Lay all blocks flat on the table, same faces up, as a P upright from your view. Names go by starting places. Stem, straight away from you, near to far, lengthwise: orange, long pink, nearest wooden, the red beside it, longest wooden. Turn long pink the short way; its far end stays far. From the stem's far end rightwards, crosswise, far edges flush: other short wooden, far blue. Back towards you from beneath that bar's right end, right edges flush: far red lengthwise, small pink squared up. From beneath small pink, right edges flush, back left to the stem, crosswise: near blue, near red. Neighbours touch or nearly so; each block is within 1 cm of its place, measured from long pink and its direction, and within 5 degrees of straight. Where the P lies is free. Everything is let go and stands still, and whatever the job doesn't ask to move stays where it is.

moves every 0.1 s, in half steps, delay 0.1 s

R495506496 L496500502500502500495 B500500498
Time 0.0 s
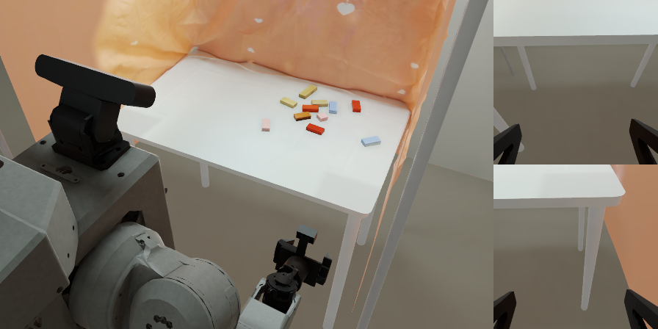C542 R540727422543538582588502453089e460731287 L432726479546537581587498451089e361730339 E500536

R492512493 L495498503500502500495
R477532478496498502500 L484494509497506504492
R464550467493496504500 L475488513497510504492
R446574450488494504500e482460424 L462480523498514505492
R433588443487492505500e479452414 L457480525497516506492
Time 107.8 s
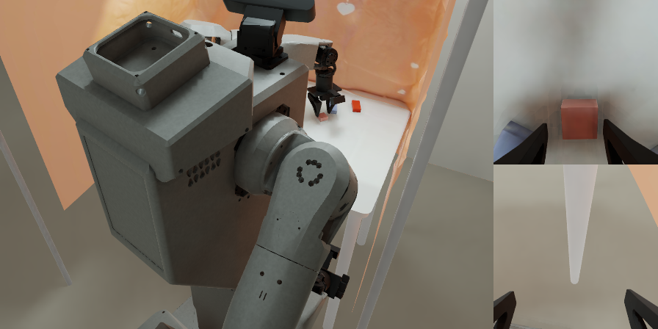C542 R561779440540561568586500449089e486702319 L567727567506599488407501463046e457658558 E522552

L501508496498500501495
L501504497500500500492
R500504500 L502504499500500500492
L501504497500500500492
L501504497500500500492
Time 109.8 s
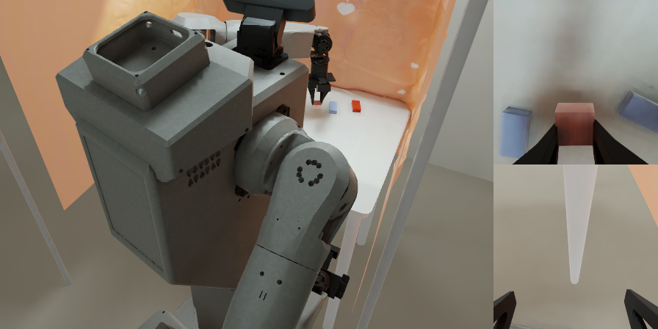C542 R561779440540561568586500449089e486702319 L559717573500599485400501506027e453653560 E522552

L454510545501548502500
L461512539503542501500
L471512527502532499500
L479512520500522500500
R500504500 L486510513500512500500
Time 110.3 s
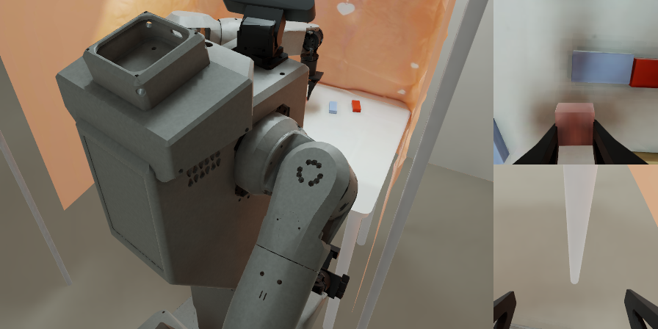C542 R561779440540561568586500449089e486702319 L550719581495599487408500539027e449652560 E522552

L491510510500508500500
L496506506
L495504504
L497504503
L497506503
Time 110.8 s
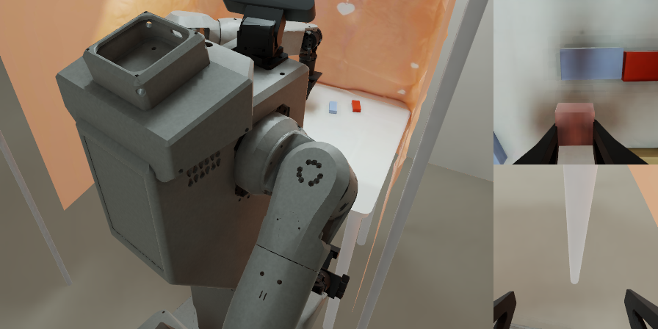C542 R561779440540561568586500449089e486702319 L549719582494599487409500543027e449652560 E522552

L497506503
L497504503
L499504503
L498504501
L498504501
hold
R500504500
L502504499
L502504499
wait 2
L499514498
L498526494
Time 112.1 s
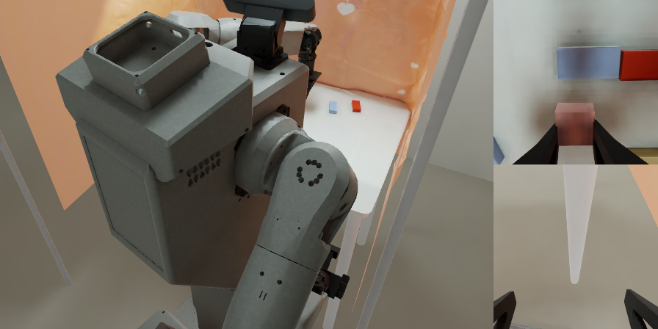C542 R561779440540561568586500449089e486702319 L549719582495599488409500542027e448652560 E522552

L494532489
L490538484
L491532486
L494524487
L496516495
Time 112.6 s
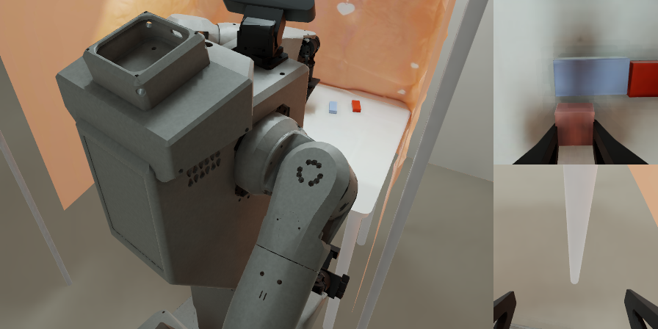C542 R561779440540561568586500449089e486702319 L548726580495599488410500543027e448654559 E522552

L497512499
L498510501500498500514
L500508500500498500512
L500506500500498500508
L500504500
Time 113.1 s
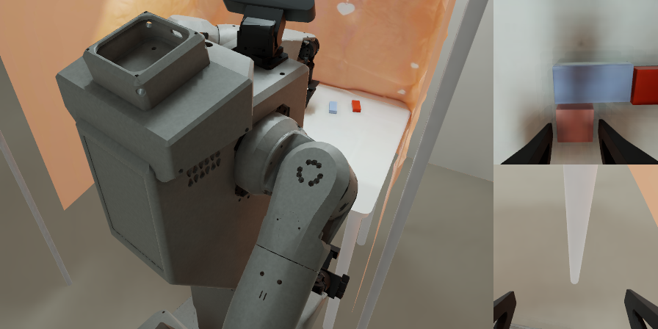C542 R561779440540561568586500449089e486702319 L548727580495599488409501542038e447655559 E522552

L499504498
R500504500 L499506498
R500504500 L498504501
L498504501
hold
hold
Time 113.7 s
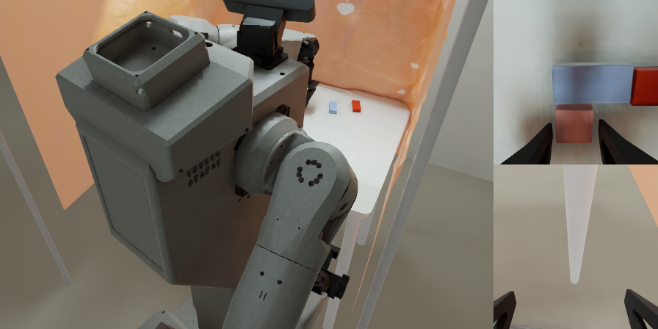C542 R561779440540561568586500449089e486702319 L548727580495599488409500542038e447654559 E522552

hold
L500504500
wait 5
L500504500
hold
L500492500
L500478500
L509464501502498499500
L516454503
R500504500 L539456503509494495500
L559466501514490493500
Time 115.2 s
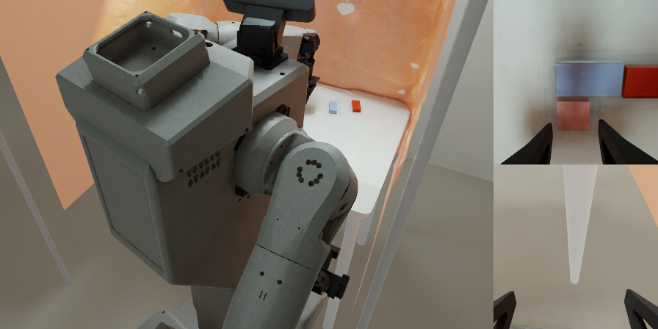C542 R561779440540561568586500449089e486702319 L549720581495599489408499539038e449653560 E522552

L587482495520488491508
L607490491522486490508
L621496490526482491505
R500504500 L626498491528482490500
L626500491529482492500
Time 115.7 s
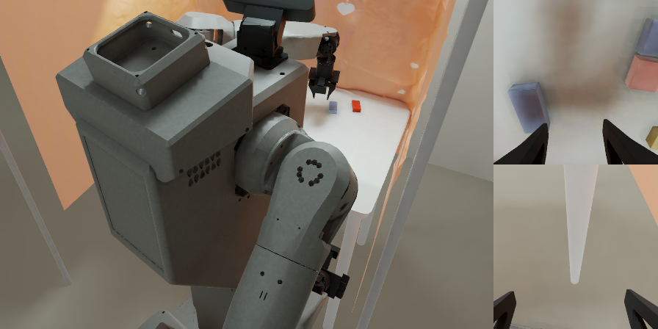C542 R561779440540561568586500449089e486702319 L569718581502600508403499525045e462652559 E522552

L621502490527484493500
L604506490524486496500e597524469
L590510490520488497500e586528466
L566516488514490497500
L545522491508494499500
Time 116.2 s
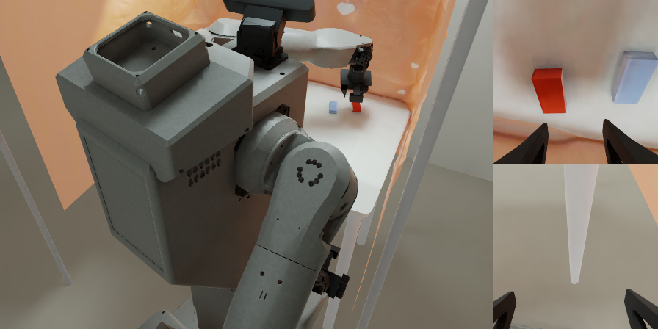C542 R561779440540561568586500449089e486702319 L596717580504595531401501511045e485655553 E522552

L527516497504496501500
L516510503504496501500
L506506500
R500504500 L504504499
hold
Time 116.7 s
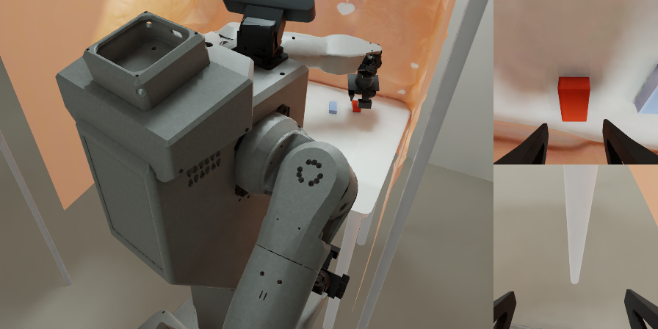C542 R561779440540561568586500449089e486702319 L599719580503594534400500508045e491656550 E522552

R500504500
hold
hold
R500504500
hold
hold
R499504498
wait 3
L501514502
L502524506500502500500
L503534508
L500540506
L499536504
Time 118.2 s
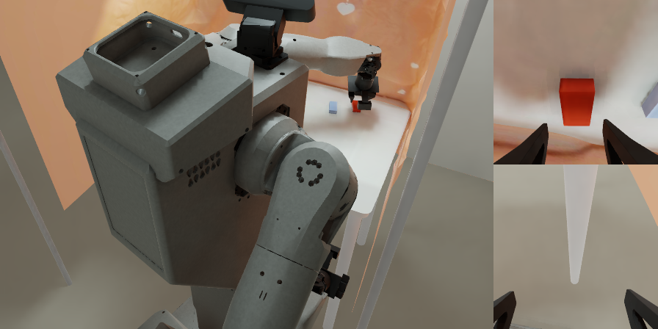C542 R561779440540561568586500449089e486702319 L600722582503594534400500509045e491658549 E522552

L499528503e499530492
R500504500 L501518502e498526494
L499522498
L497516497498502501495
L499506498500502500495
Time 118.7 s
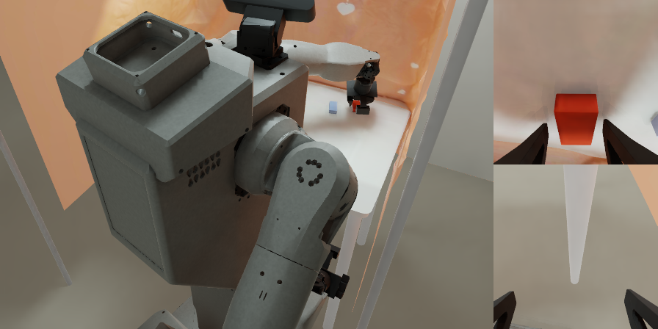C542 R561779440540561568586500449089e486702319 L600727583503594535400500509044e492661548 E522552

L500504500500502500492
R500504500 L500504500500500500492
R500504500 L500504500500500500492
L500504500500500500492
L500504500498500501492
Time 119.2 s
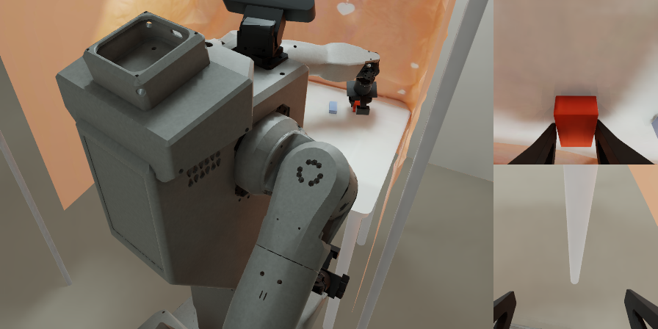C542 R561779440540561568586500449089e486702319 L600727583503594535400500509030e492662548 E522552

R500504500 L500504500500500500492
L499504498500500500492
L500504500500500500495
R500504500 L500504500500500500495
L500490500500500500506
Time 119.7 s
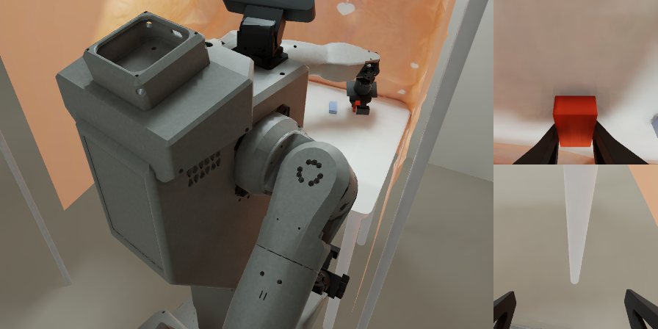C542 R561779440540561568586500449089e486702319 L600727583503594535400500509027e491661548 E522552

L498478501
L492464503
L485454505499504498500
L461454516499508498500
L436464522500512500500
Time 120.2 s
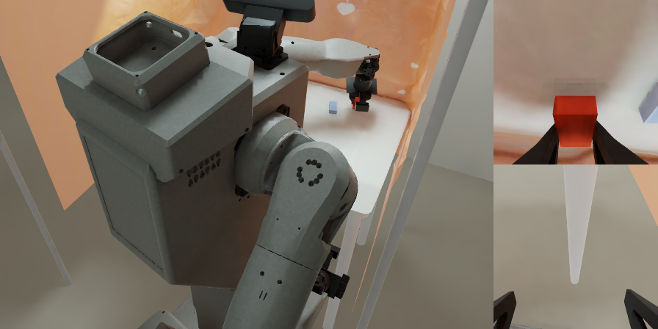C542 R561779440540561568586500449089e486702319 L598720582505594534401500513027e486659551 E522552

L401482532501516502500
L389492534500518500500
L414498528500512500500e405502524
L410502527502514499500e403504519
L437510513500512500500
